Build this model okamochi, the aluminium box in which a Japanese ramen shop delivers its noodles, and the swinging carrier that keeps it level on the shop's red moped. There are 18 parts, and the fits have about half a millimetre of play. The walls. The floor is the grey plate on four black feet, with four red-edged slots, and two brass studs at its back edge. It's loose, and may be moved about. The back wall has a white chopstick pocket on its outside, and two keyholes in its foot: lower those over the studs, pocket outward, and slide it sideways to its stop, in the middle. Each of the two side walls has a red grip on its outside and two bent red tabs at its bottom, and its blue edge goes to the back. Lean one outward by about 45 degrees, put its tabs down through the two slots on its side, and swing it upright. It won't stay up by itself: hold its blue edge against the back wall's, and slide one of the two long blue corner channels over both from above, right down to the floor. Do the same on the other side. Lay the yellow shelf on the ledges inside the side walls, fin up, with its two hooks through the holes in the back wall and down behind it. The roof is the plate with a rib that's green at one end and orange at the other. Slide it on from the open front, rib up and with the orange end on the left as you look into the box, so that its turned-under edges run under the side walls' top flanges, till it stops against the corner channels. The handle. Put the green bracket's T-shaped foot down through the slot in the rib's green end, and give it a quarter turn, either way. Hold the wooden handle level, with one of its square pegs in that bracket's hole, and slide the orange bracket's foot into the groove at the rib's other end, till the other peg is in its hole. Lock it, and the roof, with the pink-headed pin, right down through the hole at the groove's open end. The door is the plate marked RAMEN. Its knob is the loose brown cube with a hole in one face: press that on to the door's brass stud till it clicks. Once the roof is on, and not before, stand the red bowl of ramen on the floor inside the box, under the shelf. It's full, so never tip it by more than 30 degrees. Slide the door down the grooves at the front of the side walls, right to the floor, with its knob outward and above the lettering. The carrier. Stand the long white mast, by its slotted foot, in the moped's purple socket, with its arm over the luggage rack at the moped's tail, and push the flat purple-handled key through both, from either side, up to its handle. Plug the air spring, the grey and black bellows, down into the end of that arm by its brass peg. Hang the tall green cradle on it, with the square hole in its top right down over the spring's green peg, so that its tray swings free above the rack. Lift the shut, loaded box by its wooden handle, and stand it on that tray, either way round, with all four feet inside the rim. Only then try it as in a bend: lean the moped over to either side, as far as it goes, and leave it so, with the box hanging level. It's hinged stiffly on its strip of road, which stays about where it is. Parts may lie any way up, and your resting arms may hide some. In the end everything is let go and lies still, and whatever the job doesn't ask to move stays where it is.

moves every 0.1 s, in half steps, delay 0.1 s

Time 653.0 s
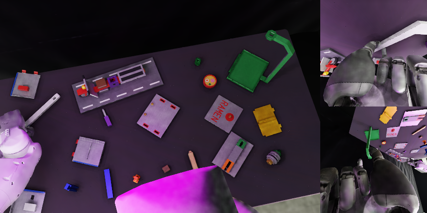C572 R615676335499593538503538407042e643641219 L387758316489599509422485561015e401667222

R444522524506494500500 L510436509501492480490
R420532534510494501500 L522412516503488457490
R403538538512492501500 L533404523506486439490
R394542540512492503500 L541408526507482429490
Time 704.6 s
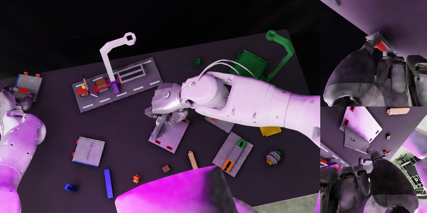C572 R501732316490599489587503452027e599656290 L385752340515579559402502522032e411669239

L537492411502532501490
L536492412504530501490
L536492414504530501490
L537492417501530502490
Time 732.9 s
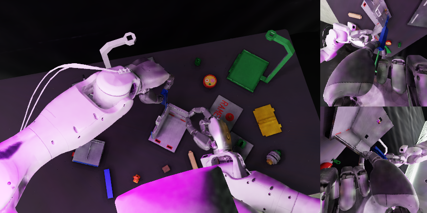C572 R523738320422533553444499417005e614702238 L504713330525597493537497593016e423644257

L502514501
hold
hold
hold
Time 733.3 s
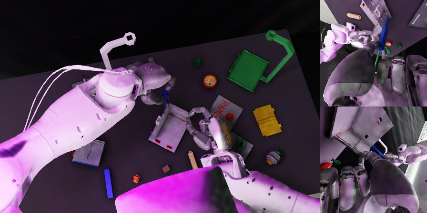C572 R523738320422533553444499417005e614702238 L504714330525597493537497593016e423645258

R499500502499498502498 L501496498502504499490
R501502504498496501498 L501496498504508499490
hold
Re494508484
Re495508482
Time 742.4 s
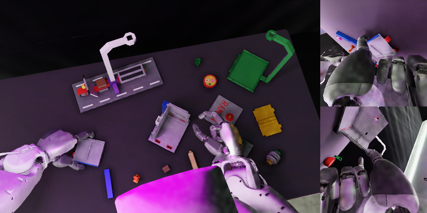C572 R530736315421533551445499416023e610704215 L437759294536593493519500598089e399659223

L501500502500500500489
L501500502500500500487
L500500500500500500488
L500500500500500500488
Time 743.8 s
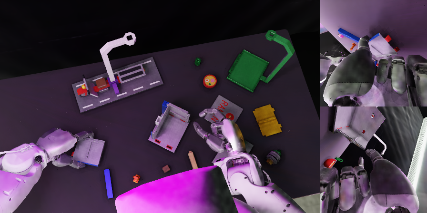C572 R530731317416536540451480415023e614703219 L439753295535593493522499598082e399657223

R474434528432474523496 L554432546516524511490
R459436528425472523500 L565434551517528513490
R441444525425472523495e525448652 L570434554521528514490
R428456522425472525500e541392693 L568434554521528514490
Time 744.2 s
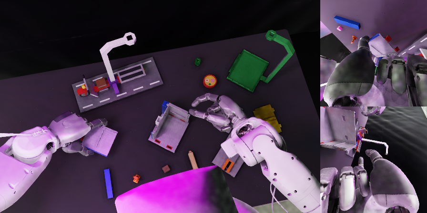C572 R521718322405530502477430432020e617696239 L452739305526597500541489591082e400651227

R434476521431476518500e518384677 L569434552521528514490
R436482522438480516500e485402645 L569434552522528516490
R455488519460488510500e477440591 L568434554522528516490
R472494511482492505500 L570434554524528517490
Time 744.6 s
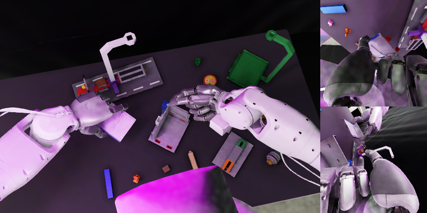C572 R508715326403515479494407464018e618681266 L467725316516598512560481577082e404646236

R485500502491496504500 L562442546522524516490
R496498501e502478515 L553448541519520513490
R501500498e506470516 L536466528512514509490
L522480516507508506490
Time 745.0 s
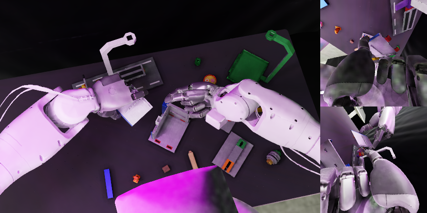C572 R506715326404512476496406467018e617678270 L478715324509597523573478565082e409641243

L511492507
L503496503
hold
hold
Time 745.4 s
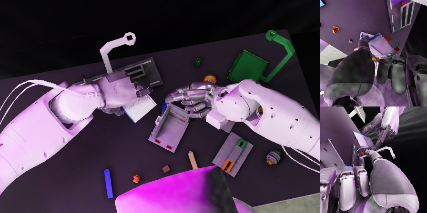C572 R506715326404512476496405468018e617676271 L479714325508597524574478563082e411640245

hold
hold
hold
R482502497
R467504493498500499500
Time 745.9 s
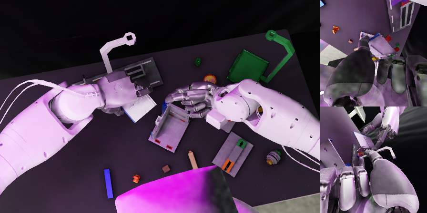C572 R505715326404512477496405468018e616676272 L479714325508597524574478563082e411640245

R450506486
R440508484498500501500e466492534
R452506487e474480534
R472502497
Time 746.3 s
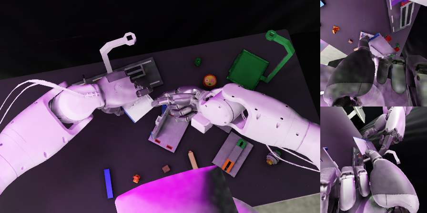C572 R494716323403511477496405469018e611677276 L479714325508597524574478563082e411640245

R484502500500498500491
R491500502500498500491
R496500501501500498490e496476515
R496500501501500498494e497470518
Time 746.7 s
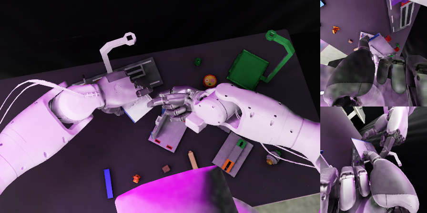C572 R492717323404512476496405469002e609675278 L479714325508597524574478563082e411640245

hold
hold
hold
hold
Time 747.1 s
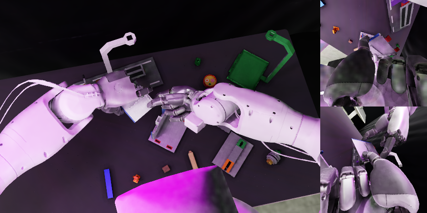C572 R492717323404512476496405469002e608672280 L479714326508597524574478563081e411640245

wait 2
L501500498500500500514
hold
L501500498500500500496
L499500502500500500491
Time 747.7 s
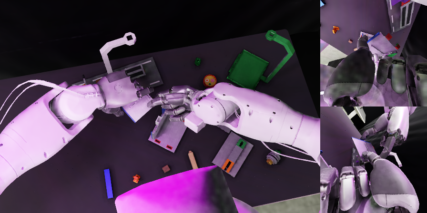C572 R492717323404512476496405469001e608672280 L479714325508597524574478563087e411640245

L499500502
hold
hold
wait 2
L498502501500500500512
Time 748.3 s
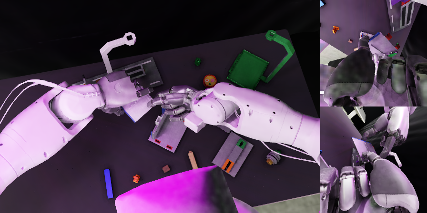C572 R492716323404512476496405469001e608672280 L480713325508597524574478563082e411640245

L495502503500500500512
L498500501500500500506
hold
hold
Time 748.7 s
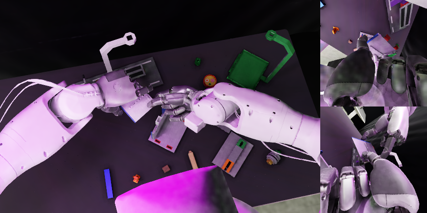C572 R492717323404512476496405469001e608672280 L479714326508597525574478563091e410640244

hold
L499488496
L498476493
L491464479503500497500
Re499480510 L487460465506502491500
Re499476512 L472496434521502468500
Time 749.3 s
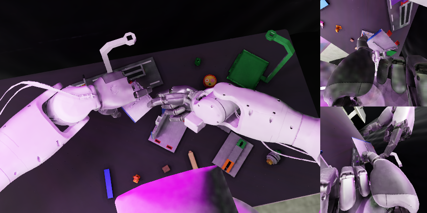C572 R492717323404512476496405469001e609672280 L477707321511596527574474562091e406641236

L462534403533502447500
R513494497496504501500 L459558398531492432496
R528486495492506500500 L465562408530484421500
R556472490480516499500e548456482 L476568429514472425476
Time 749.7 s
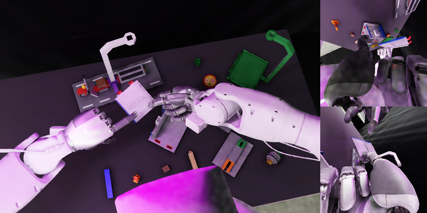C572 R494715323403511478495404472001e612668279 L470716302550570550548429552090e398654217

R579460484471526500500e567442466 L484572446500462430478
R552476493484518500500 L492546469496476460493
R554480484474524497500 L491560487479462461480e528602427
R579468468455538498500 L498582499462448458479e532586451
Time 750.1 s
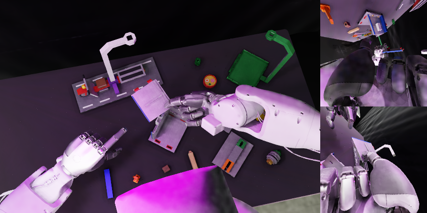C572 R507708319401509492492401492001e623661272 L470725297560554559512421560055e400672208

R584478459447546498500 L524586533446446477475e529564491
R571490451442550499500 L541574561438456498486
R546512444442550499500 L548558582442466513495
R525530438443550497500 L554552591448474525500
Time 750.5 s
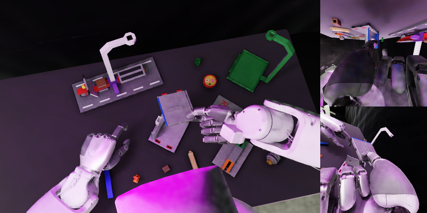C572 R521705308403512523497407536001e632657262 L476743309542576550482453587029e407685211

R498552433441550496500e497508503 L548534583463482523500
R480568430443548497500e481524526 L541522571474488518500
R461578429447542496500 L526514549484492512500
R452584431452538495500 L519506530492496508500e533522523
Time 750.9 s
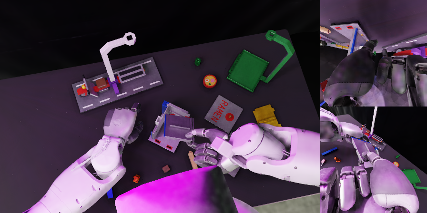C572 R516719293418529549518431570001e628664264 L485749324525590535478470593029e417692224

R448580438460532495500 L508504515e520520501
R447578444466526497500 L506502502
R456568463476516496500e443532541
R468558481485510496500e452512541
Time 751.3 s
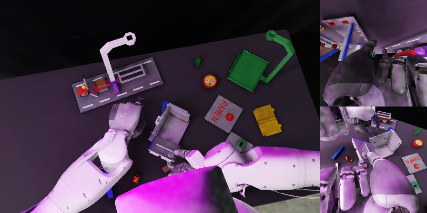C572 R505732285426539555530446579001e619674270 L485749325523591534477471593029e419695226

R487542501493504496500
R500532508497500495500 Le508514488
R507520506500498494500 Le508514488
R509512496498498493500e497486512
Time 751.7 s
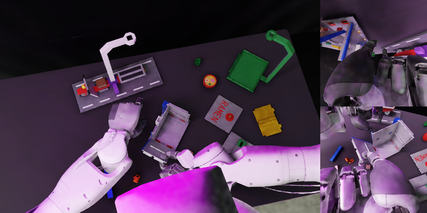C572 R503737286427540555532448579001e614675274 L485749325523591534478471593029e420696225

R509508496e497486512
R507508496
R508510494
R509510496
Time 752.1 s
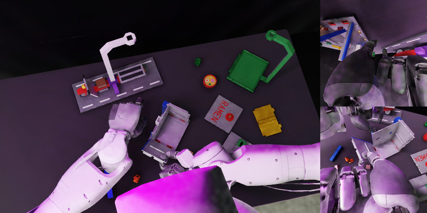C572 R503737286427542555531449580001e614675275 L485749325524591534477471593029e420696225

R506506500
R504504499
hold
hold
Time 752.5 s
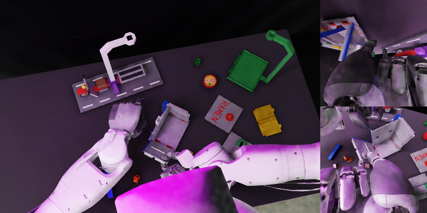C572 R504738286428543555530448580001e614674275 L485749325524591534478471593029e420696224

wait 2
R499506504
R497510510
R495510509
R495510509e490488514
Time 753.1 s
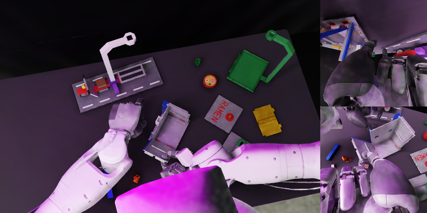C572 R503740288428543555530448580001e613674276 L485749325524591534478471593029e420696224

R499506504e492488514
R499500502
hold
hold
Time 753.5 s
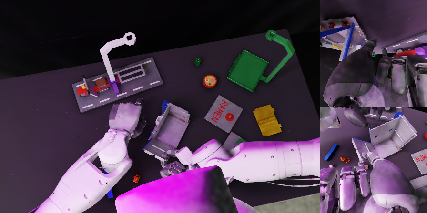C572 R503741288428543555530448580001e612673277 L485749325524591534478471593029e420696224

hold
R498500501502502501500
hold
R500508500
R499514498e491492512
R499516498e488490513
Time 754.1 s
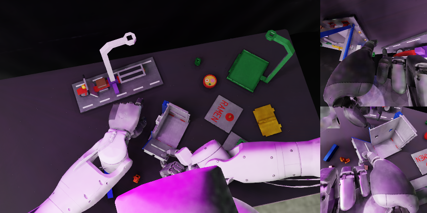C572 R503742288428542555531448580001e611673277 L485749325524591534478471593029e420696224

R498516499
R498510499
hold
hold
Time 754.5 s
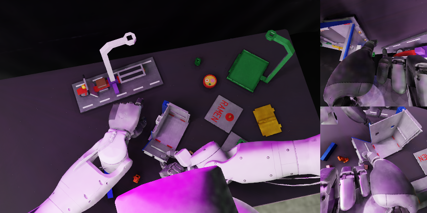C572 R503744288428543555531448580001e610672279 L485749325524591534478471593029e420696224

hold
hold
hold
R500500500498502499500
R499500502
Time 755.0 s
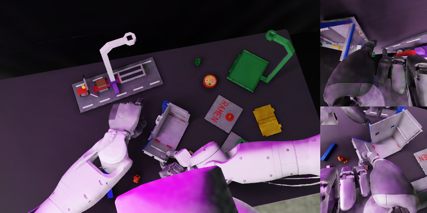C572 R503744288429543556531448580001e610672279 L485749325524591534478471593029e420696224

R501498504495500505500
R502496507490500506500
R505494512481500509500e509478505
R508492517474500514500e512476501
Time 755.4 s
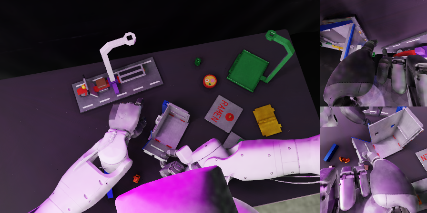C572 R503743289426544552533457584001e611671278 L485749325524591534478471593029e420696224

R508492515479502509500
R508494510486502506500
R506496508488500507500
R506496510486500506500
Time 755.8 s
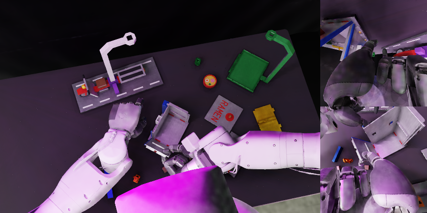C572 R504742291424545546536470588001e613668278 L485749325524591534478471593029e420696224

R506494514481500509500
R508494517476500512500
R506496514478502511500
R505498512486502506500
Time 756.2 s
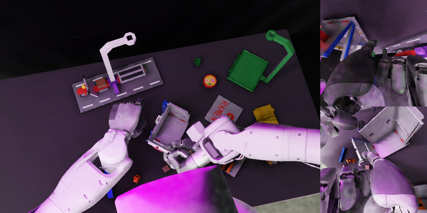C572 R506741294420545539537486592001e614668278 L485749325524591534478471593029e420696224

R506498510486500506500
R507498512483500508500
R508500515481500509500e493490511
R508500517476500512500e488490513
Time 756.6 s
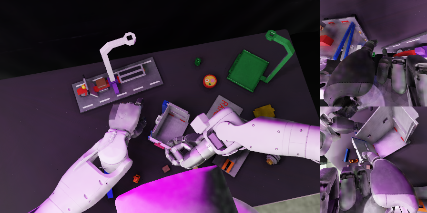C572 R507741296417545534538501593001e614668278 L485749325524591534478471593029e420696224

R506500514483500508500
R506500510490500506500
R503502505
hold
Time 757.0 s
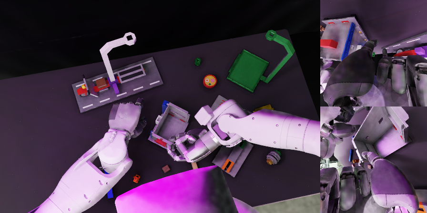C572 R508740298415543529537511592001e612667280 L485749325524591534478471593029e420696224

hold
hold
L489492493494498490500
L476486487488496482500
L453476473472490465500
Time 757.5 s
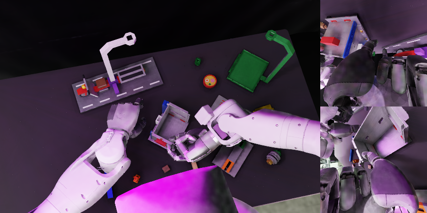C572 R508740298415543529537511592001e612667280 L483747324530591530475477594029e417694222

L442466461458486449500
L433462455452480439500
L435464451449478434500
L438468452450476432500
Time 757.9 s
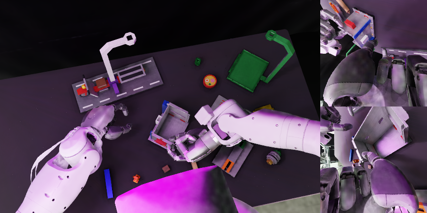C572 R508740298415543529537511592001e612667280 L471740315566575506463525589029e410689213

L440470453450472431500
L445476452452470433500
L449480453454470434500
L453484452454466434500
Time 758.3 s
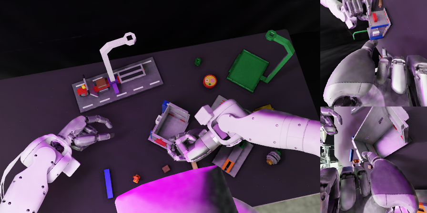C572 R508740298415543529537511592001e612667280 L460734304595532504473572563029e405684203

L455484452451464435500
L461490452451462437500
L465492453453460437500
L471498453452458439500e480448468
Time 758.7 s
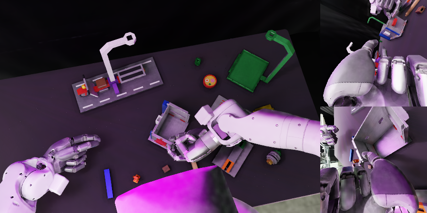C572 R508740298415543529537511592001e612667280 L452730295595488529503596528029e402677194

L475502454450456441500e480442474
L479504455449456443500
L483508454449456445500
L489512456446454446500
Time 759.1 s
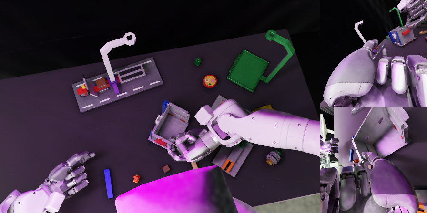C572 R508740298415543529537511592001e612667280 L447731285568468566543590500029e398666188

L496514455446454446500
L501520457444454447500
L503524457441456449500
L509526459441458451500
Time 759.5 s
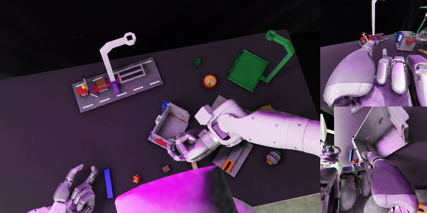C572 R508740298415543529537511592001e612667280 L447734276528483595578562488029e397657187

L513528460440456453500
L519532462438458452500
L525534461436460452500
L530538465436460454500
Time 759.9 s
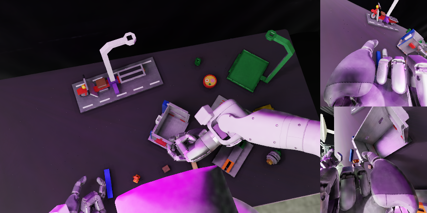C572 R508740298415543529537511592000e612667280 L451741268496526597597524497029e396653187

L534542466437462456500
L534538474448470461500
L534534480457476468500
L526524488470484479500
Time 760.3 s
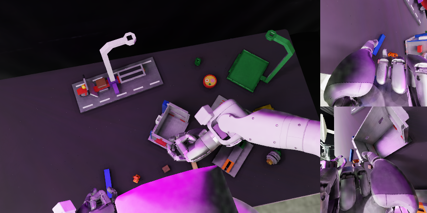C572 R508740298415543529537511592000e612667280 L458750261488565575599498517029e397657186

L518516495483490487500
L509508498493496494500
hold
hold
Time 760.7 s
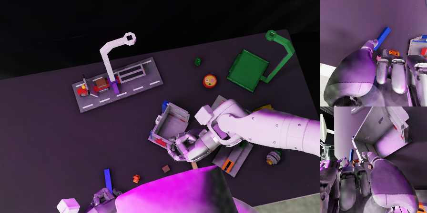C572 R508740298415543529537511592000e612667280 L460752261489570570598495521029e398661186

hold
L500508508
L498516516
L497524526
L495530532
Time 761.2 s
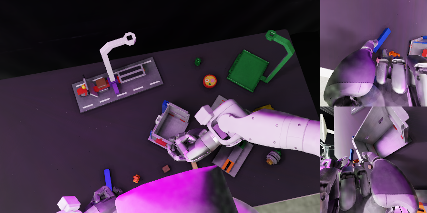C572 R508740298415543529537511592000e612667280 L460755264489570570598495521029e399665186

L498524524
L500516516
L500510508498500499492
L502506501498500499492
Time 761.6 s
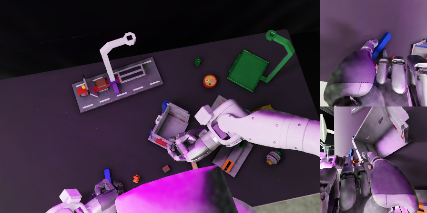C572 R508740298415543529537511592000e612667280 L460759268489571570598494521026e400671186

L502504499500500500486
L500504500500500500490
L500502500500500500492e505508489
L500502500500500500492e505508489
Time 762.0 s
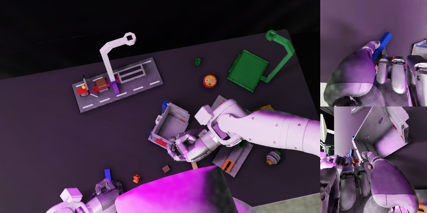C572 R508740298415543529537511592000e612667280 L460759268489570570598494521015e401672185

L501502498500500500492
hold
hold
hold
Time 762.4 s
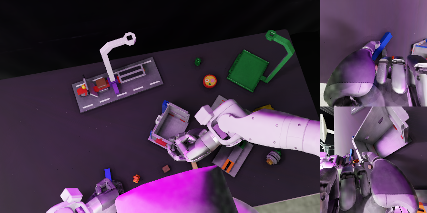C572 R508740298415543529537511592000e612667280 L460759268489570570598494521015e401673185

hold
hold
hold
L498486499
L498472499
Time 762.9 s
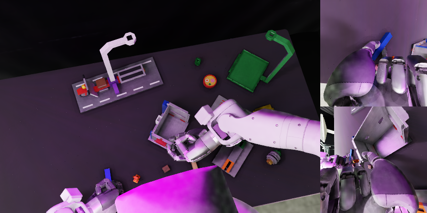C572 R508740298415543529537511592000e612667280 L460759268489571570598494521015e400670185

L486448505514506516490
L473430507527512532490
L470430511538516543490
L472438513546518552490
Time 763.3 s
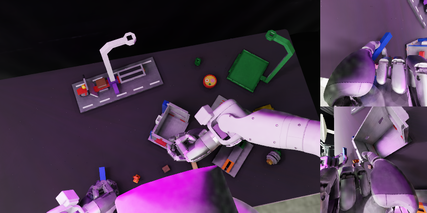C572 R508740298415543529537511592000e612667280 L455746269481554582598513514015e398661186

L478444513547518554490
L480448513547516554490
L486450515550516553490
L488452513550516553490
